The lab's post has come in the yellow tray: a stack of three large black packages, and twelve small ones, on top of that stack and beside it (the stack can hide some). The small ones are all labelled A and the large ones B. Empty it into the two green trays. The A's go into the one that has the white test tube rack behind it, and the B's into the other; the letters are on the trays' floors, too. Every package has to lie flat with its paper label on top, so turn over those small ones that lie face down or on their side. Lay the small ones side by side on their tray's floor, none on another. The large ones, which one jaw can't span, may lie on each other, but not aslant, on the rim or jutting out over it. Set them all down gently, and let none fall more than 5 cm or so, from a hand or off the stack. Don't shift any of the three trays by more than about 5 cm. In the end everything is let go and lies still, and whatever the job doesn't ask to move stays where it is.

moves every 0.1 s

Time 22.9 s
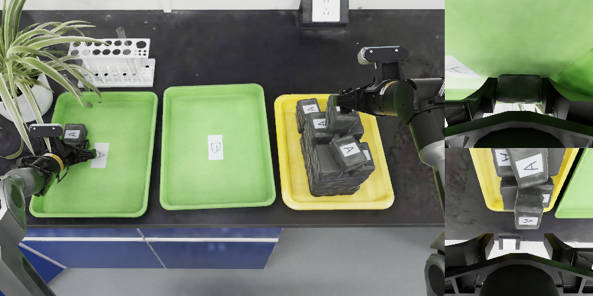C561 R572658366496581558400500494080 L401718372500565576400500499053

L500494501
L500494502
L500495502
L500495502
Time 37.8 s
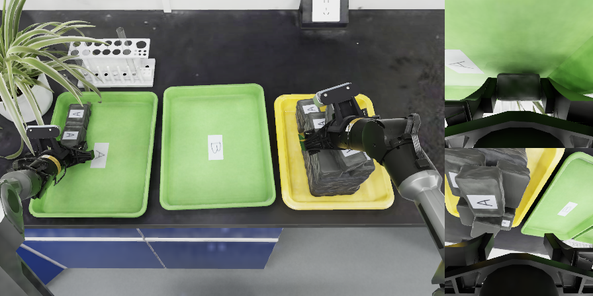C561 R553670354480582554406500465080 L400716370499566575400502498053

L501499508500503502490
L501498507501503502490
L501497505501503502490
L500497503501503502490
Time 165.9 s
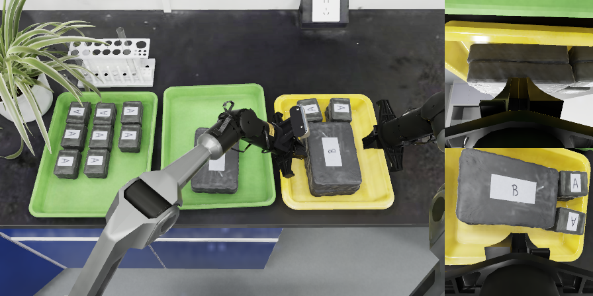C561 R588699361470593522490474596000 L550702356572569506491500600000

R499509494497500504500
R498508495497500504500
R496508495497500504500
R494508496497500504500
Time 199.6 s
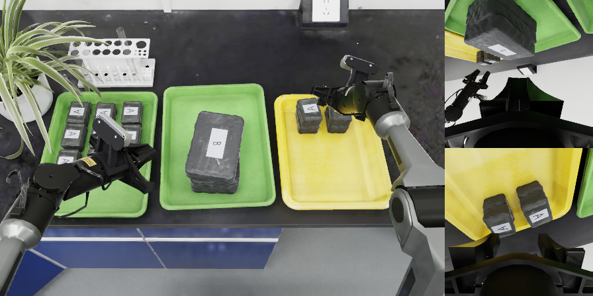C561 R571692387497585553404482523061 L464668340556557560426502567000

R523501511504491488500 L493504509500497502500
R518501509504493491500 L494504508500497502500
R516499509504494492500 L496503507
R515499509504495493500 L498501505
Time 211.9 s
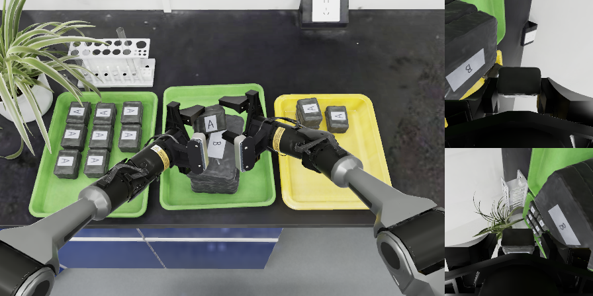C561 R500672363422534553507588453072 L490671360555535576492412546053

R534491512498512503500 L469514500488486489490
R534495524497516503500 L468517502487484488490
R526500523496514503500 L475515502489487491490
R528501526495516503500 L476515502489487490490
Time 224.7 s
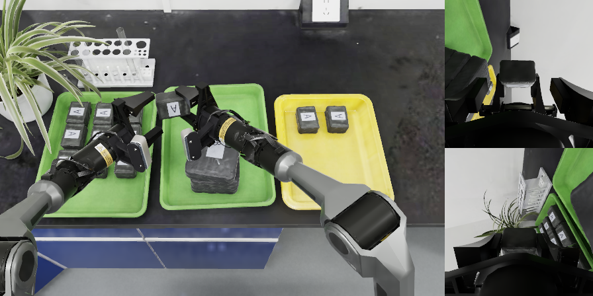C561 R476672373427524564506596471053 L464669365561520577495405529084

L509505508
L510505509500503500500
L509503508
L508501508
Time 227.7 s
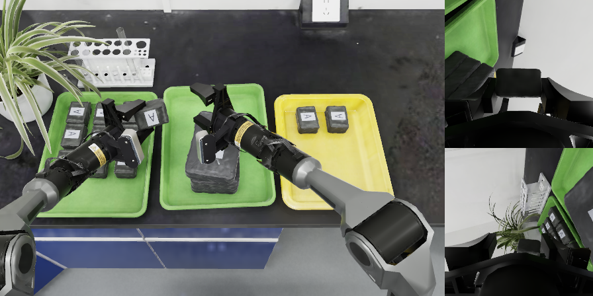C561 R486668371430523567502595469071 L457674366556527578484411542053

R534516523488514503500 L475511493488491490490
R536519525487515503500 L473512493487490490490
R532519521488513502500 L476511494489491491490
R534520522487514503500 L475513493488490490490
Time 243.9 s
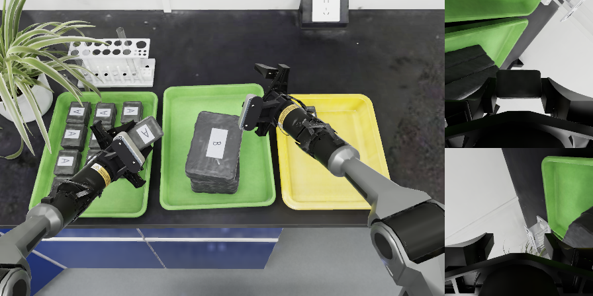C561 R517671384452535580475582449081 L454681357540539583450433555053

R540527523485520506500 L471518488486484487490
R540528520485519507500 L471519486486484487490
R539529518485519507500 L471519486486483487490
R538529515485519507500 L472520485486483486490
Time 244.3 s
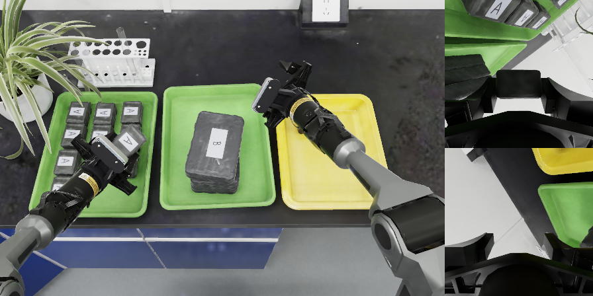C561 R531676391469544584452569446081 L444685352529546584429451551053

R538529513485518507500 L473520484487483486490
R537529511485518508500 L473520483487482487490
R536529509485518508500 L474521482487482487490
R535529507485518508500 L474521481488482487490
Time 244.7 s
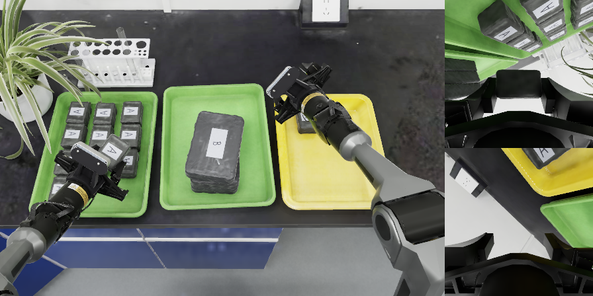C561 R542681395481553583433554450081 L435689346520552583414468540053

R534530505485517509500 L474522480488482487490
R533530503485517509500 L475523479488482487490
R532530501485516509500 L476523479488481487490
R530530499485516509500 L477525478488481487490
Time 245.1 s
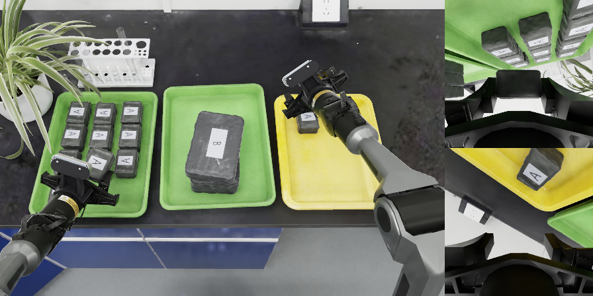C561 R552686396489562578417537459081 L428693340511557581404485523053

R529529497485516509500 L477526477489481488490
R527529496485516509500 L479529476489482489490
R526529494485515510500 L480531476490482489490
R525530493484515510500 L486531483491487492490
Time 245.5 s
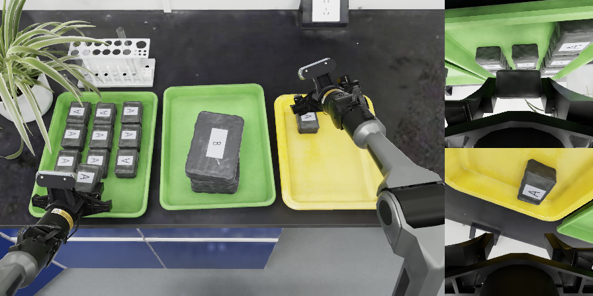C561 R558691395494570572407522471081 L422698334504562579400497507053

R523530491484515511500 L491529488493492496490
R521529490484514511500 L496523494495497499490
R520528489484514511500 L498517496496500500490
R514524491488509506500 L499521498496500500490
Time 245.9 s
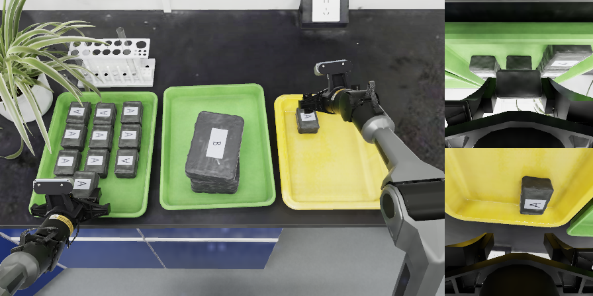C561 R565696393494578562401501489081 L420703332500564577400500499053

R509519492491504502500 L501527498496501499490
R505515494494500498500 L501530498496501500490
R504514494495498497500 L502527500497501500490
R504514494495498497500 L502523501
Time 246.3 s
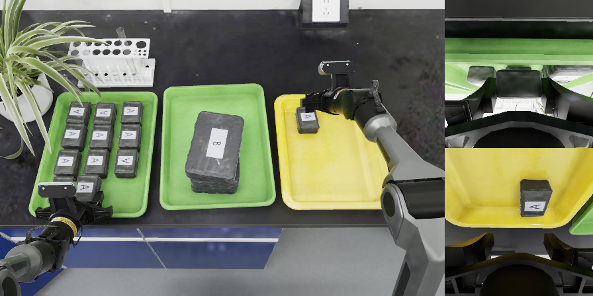C561 R565697393493579560400497492081 L419709332499565576400501499053

R504514494495498496500 L502520501497502500490
R504513495496498497500 L504518501497503500490
R503508497497498497500 L505516500497503500490
R503504498 L504514502
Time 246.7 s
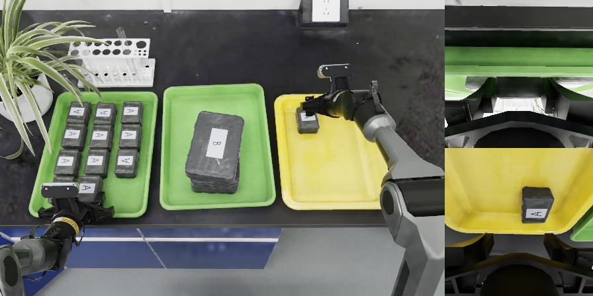C561 R566700392494582558400498491081 L419712333500565576400501499053

R502502498 L503513504499502500490
L503512505
L503509504
L503507503
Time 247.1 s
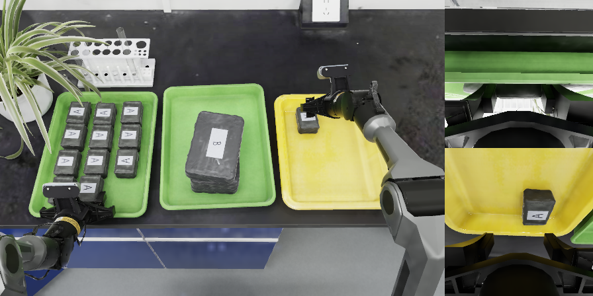C561 R566700392494582557400500490081 L419714334499565576400501499053

L503507501
L504507501
L504507501
L503507501
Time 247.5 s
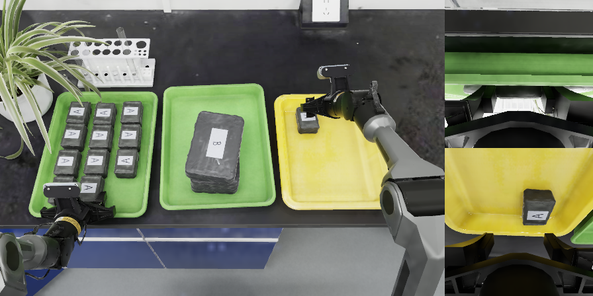C561 R566700392494582557400500490081 L419715334500565576400501499053

L503505501
L502503501
L502501500
hold
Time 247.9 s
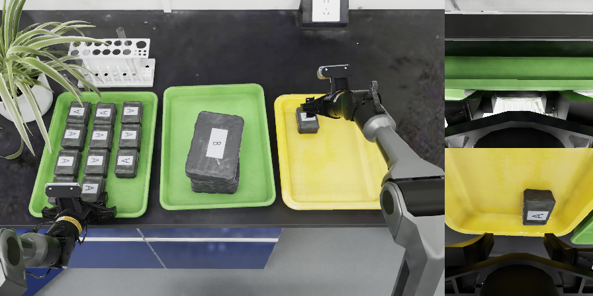C561 R566700392494582557400500490081 L420715334501566576400501500053

hold
hold
hold
hold
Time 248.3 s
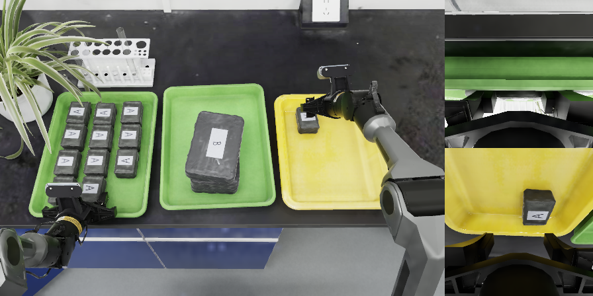C561 R566700392494582557400500490081 L420715334501566576400501501053

R491501495 L500500500500500500514
R482502490 L500500500500500500510
R473506486 L500499500500500500508
R466507485
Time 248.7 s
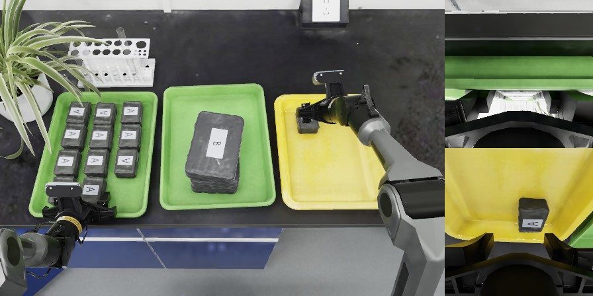C561 R563703388496584555400501491081 L420715334501565576400501501062

R473515490
R483523494502499502500
R492527499
R496531501
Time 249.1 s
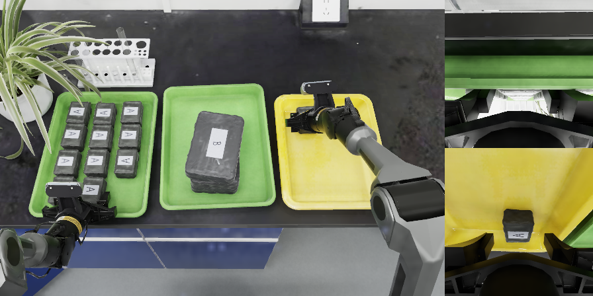C561 R558709386495583556401500490081 L420715334501565576400501501062

R496531501
R497528501
R497517501501500500460
R497508501501500500460
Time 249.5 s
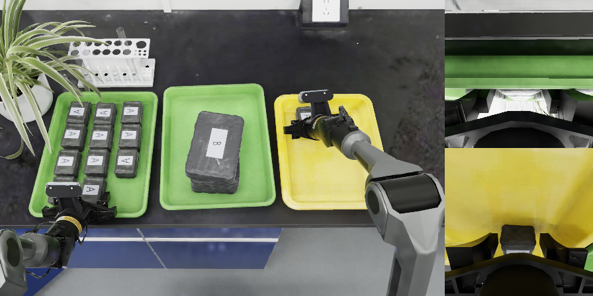C561 R558717385495583556401501490060 L420715334501565576400501501062

R497501501501500501460
R496499501501500501460
R496490501501500501460
R496480501501500501460
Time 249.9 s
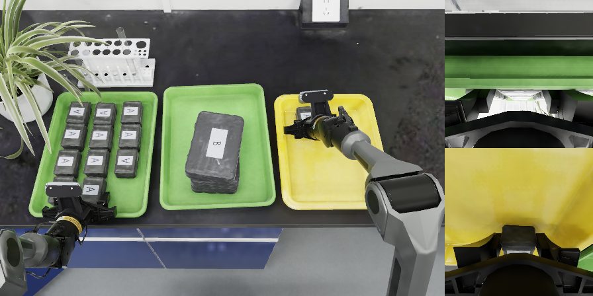C561 R558716385495583555401501490053 L420715334501565576400501501062

R492467498503497499490 L500494499
R487455497506493497490 L500487498
R486461499506493498490 L500489498
R481465496508489495490 L500487498
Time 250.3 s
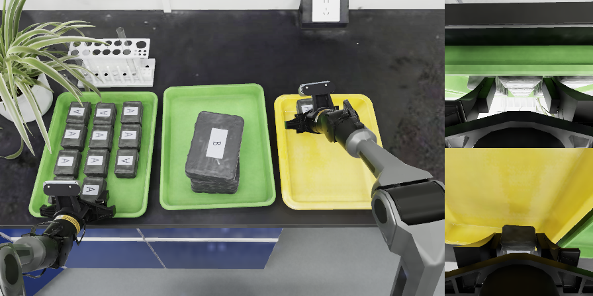C561 R557706385494581558401504485053 L420712334501565576400500501062

R475467492510485492490 L499484498
R471465489512482491490 L503479502501503502500
R469463490515480490490 L507478506502507505500
R468464490516479490490 L513479512505512509500
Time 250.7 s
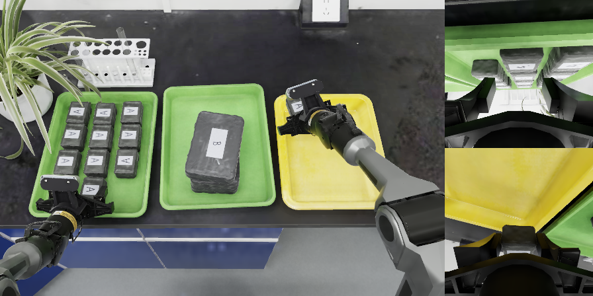C561 R549696381491576564407516468053 L422704335503563577400497506062

R467465490516479490490 L516481516506515511500
R467467490516479490490 L518483517508517512523
R466468490516479491490 L520483518508518513523
R464469489516479491490 L522482519510518514512
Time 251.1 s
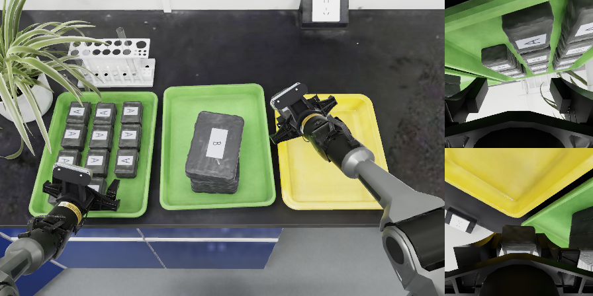C561 R541687377484568572419532451053 L428699340510558581405483524084

R464470489516479492490 L522482519511517513500
R462472489516479492490 L523482518511517513500
R462473490516478492490 L522483518511516512500
R461474490517478492490 L523482518511516512500
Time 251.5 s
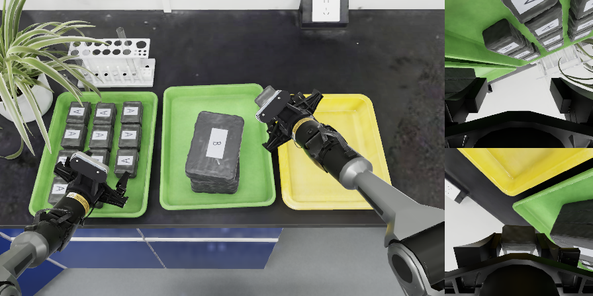C561 R531680374474559576435548441053 L435693345518551584415465540084

R460474490517479492490 L524482517512516513500
R459475489517479493490 L526482516513516513500
R459477489517479493490 L527482515513516513500
R458479490517479493490 L526480514514515512500
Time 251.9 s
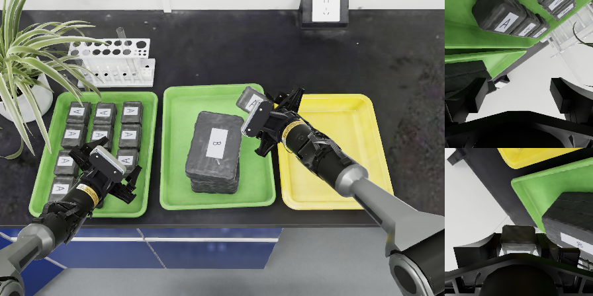C561 R522674371465552578453562437053 L443689349527545585429450549084

R458480490517479493490 L526479514515514511500
R458481490516479493490 L527479512515514511500
R457482491516479494490 L528478512515513511500
R456485492516479494490 L527477511516513510500
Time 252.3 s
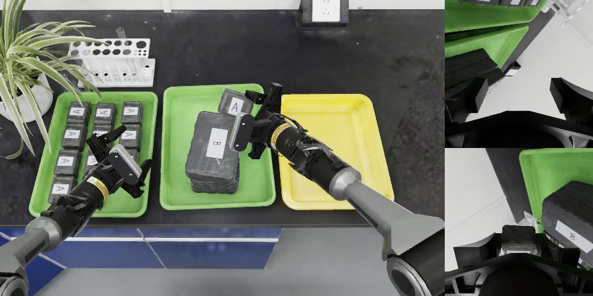C561 R511669368452543576478578442053 L453683352538536585449431552084

R455487493516479495490 L527477510516513510500
R456492494515480494490 L528476509517512510500
R457495494515480494490 L529476507518512510500
R460497494514481495490 L528477506517511509500
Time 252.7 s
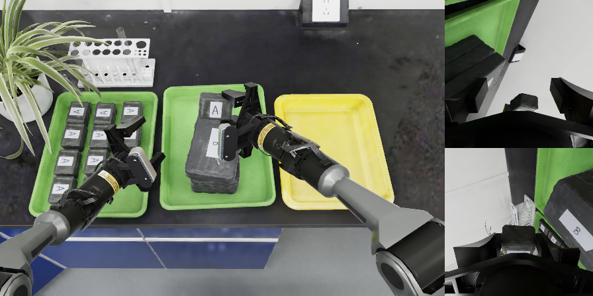C561 R500668367441538571498588452053 L463677354548528583468417546084

R464498495512483496490 L523478506515509507500
R468498495510485498490 L518480505513507505500
R476497496506490500490 L511485504509504501500
R479497496505491501490 L509487503508503500500
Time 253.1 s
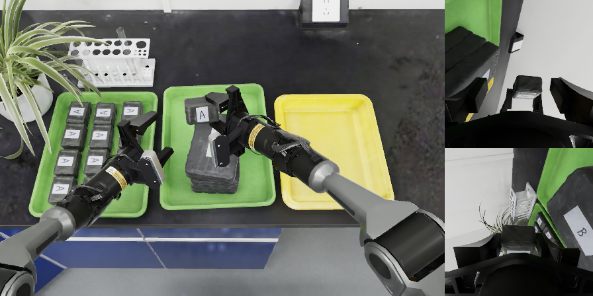C561 R493669367433535566511592462053 L468673355553523582478410539084

R481497496504492501490 L509487503508503500500
R482498496504492501490 L509487503508503500500
R482498496504493502490 L508486503507502500500
R483497496504494502490 L507487503507502500500
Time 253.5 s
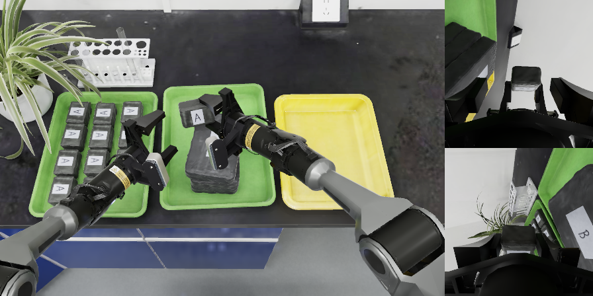C561 R490670366430534563517593468053 L472672355556520580484408535084

R483497496503494502490 L507487503507502500500
R483496497503494503490 L507487504507502499500
R486495497502495504490 L505488503505501498500
R488495497501497504490 L503490503504500497500
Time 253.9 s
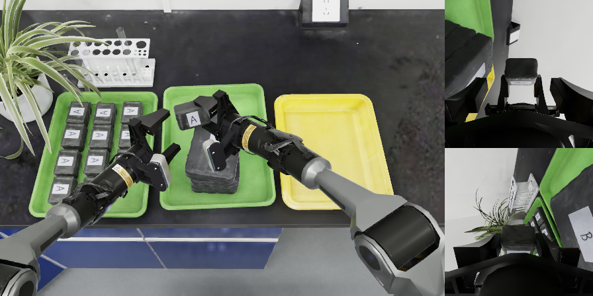C561 R488671366428534561520594472053 L474671355558518579487406531084

R490494497500498504490 L501491503503499497500
R491493498499498504490 L500491503503499497500
R492493498499499505490 L499492504502499497500
R492494498498499505490 L498492504502498496500
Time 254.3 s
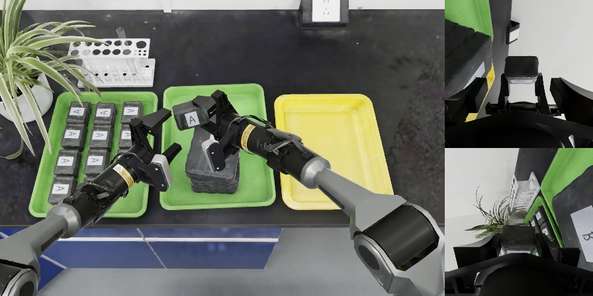C561 R487671366427533560520594473053 L474670355558517579487406530084

R493495498498499504490 L498493503502498496500
R495497499499500503490 L498495502501499497500
R498498499 L499498501
hold
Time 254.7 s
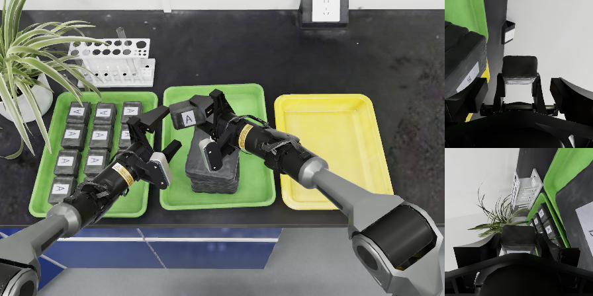C561 R485670365426531560517594472053 L474668355558515580484406529084

hold
hold
hold
L504500507501502500500
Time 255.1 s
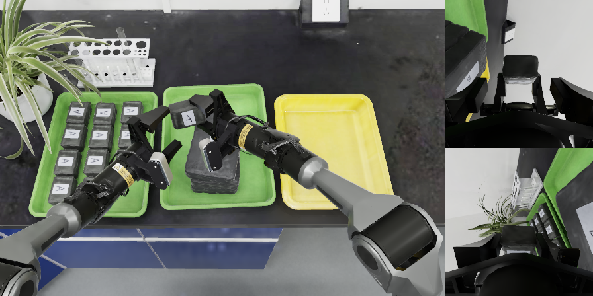C561 R485670365426531560517594472053 L474668356558515580484406529084

L507501512501504500500
L507501513501504500500
L506501511
L505500509
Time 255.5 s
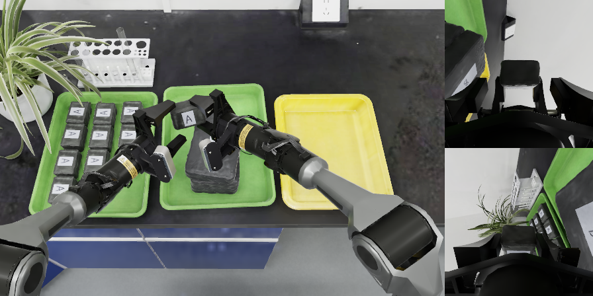C561 R486670365426531560517594472053 L477669360561514578485405529084

L505500508
L505500507
L505500506
L505500505
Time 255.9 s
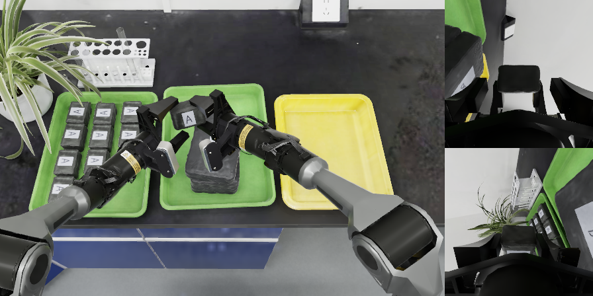C561 R486670365426531560517594472053 L478670362562514577485405529084

L505500505
L503499504500499500460
L501499502500499500460
L500499501500499501460
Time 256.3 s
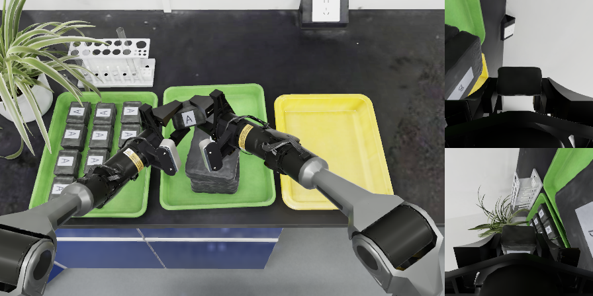C561 R486670365426531560517594472053 L479670363562514577484406529053

L500499500500499501460
L500499500500499501460
L500499500500499501460
hold
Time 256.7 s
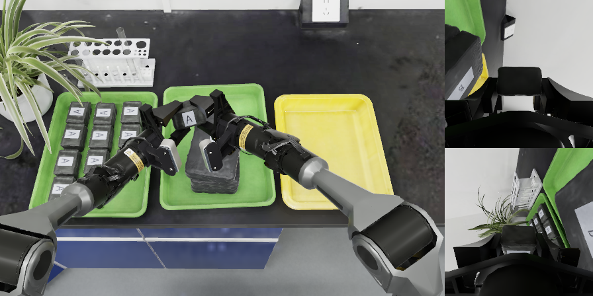C561 R486670365426531560517594472053 L479670363562514577484406529053

hold
hold
hold
hold
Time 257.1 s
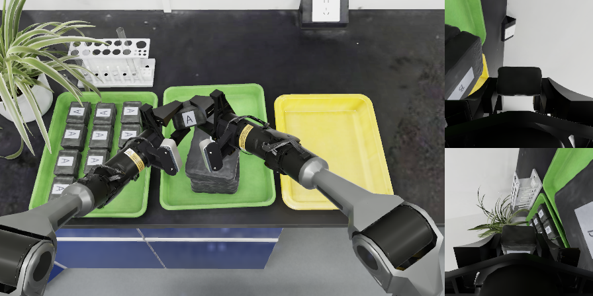C561 R486670365426531560517594472053 L479670363561514578484406530053

hold
hold
R500499500500500500520
R500499500500500500520
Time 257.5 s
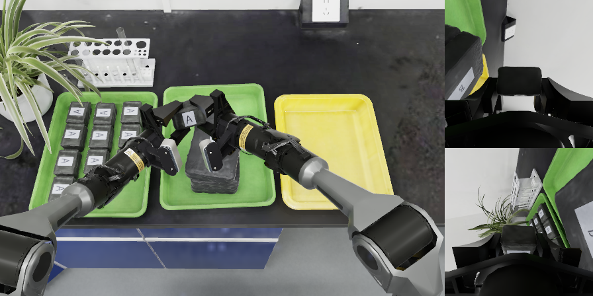C561 R486670365426531560517594472063 L479670363561515578485406529053

R500499500500500500516
L500497500
R508497496 L494496494500499497490
R514495490 L488496487499499497490
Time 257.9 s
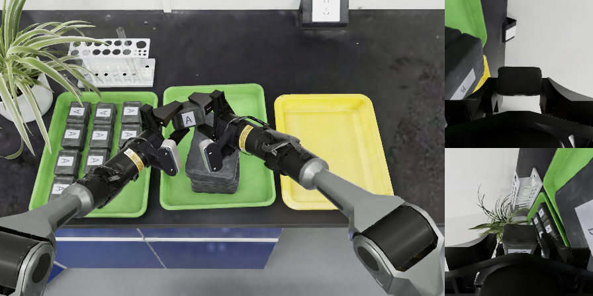C561 R486669364426531559517594471071 L478670363561515578486405529053

R524491487499502501500 L479498487495493493490
R532490488498504501500 L472502491492488489490
R540487495496508503500 L472506496490485488490
R543486501495512505500 L472509499488484488490
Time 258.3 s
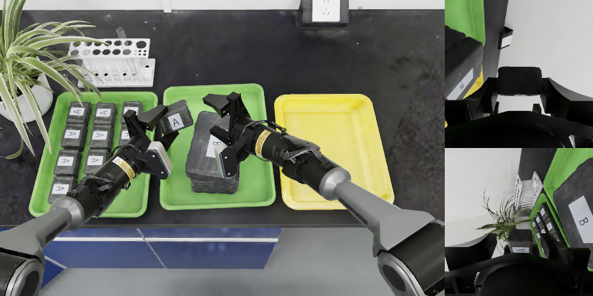C561 R493664360427530561514594470071 L472669360554514583476408532053

R539490504494513506500 L477510500490487490490
R541493505493515506500 L478511498490487490490
R544495506491517507500 L479513497490487489490
R540498506491515506500 L482512497490489490490
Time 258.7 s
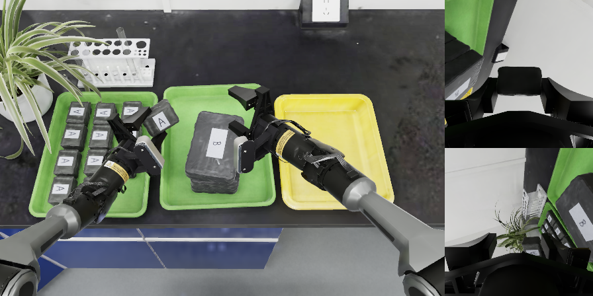C561 R506657360434526571500594465071 L463671360540519590459416536053

R541499505491516507514 L483513495490489490490
R544500503490517507514 L483515493490489489490
R538503503491515506507 L486514493491491491490
R540504502491515507500 L485516493490490490490
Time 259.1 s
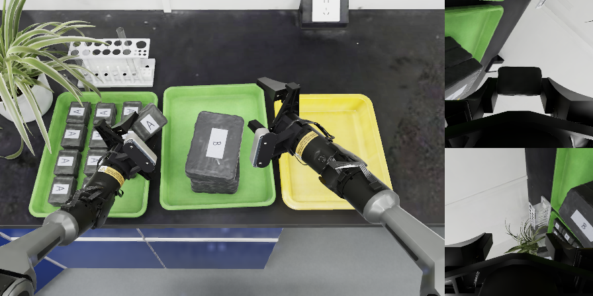C561 R517652359443526578487591461085 L458673359531523592446424537053

R543505499490516508500 L485517491490489489490
R536508500491514507500 L488515492491491491490
R537509498490514508500 L488517490491491491490
R540510496490515508500 L487519488490490490490
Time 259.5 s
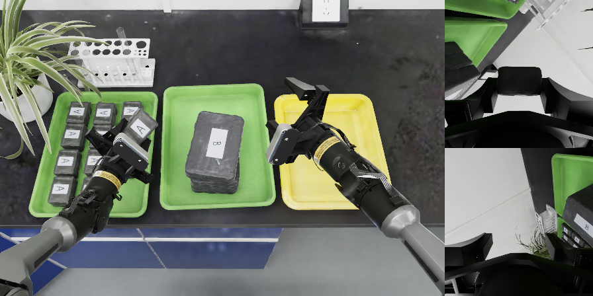C561 R529649357453525585470586458085 L452677357520529593432435535053

R534511497491512506500 L490517489491492492490
R535512495491513507500 L489519488490492491490
R538513492490514510500 L489521486490491489490
R531515494491512507500 L492519488491493491490
